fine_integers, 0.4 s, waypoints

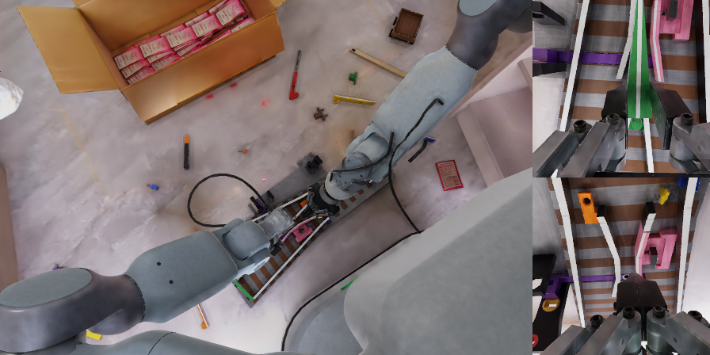R 225 31 70, -3 50 -87, -100 -6 0, 0. L 228 126 76, 3 -26 -96, -99 -13 0, 18. Camera 151 199 1089, 21 -14 -97, -55 -84 0
22471,3085,7020,-19938,18732,5261,0,22824,12649,7604,22152,-19487,2950,1782

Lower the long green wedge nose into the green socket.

22443,3084,7007,-19917,18746,5262,0,22467,12961,6194,22030,-19589,2837,0
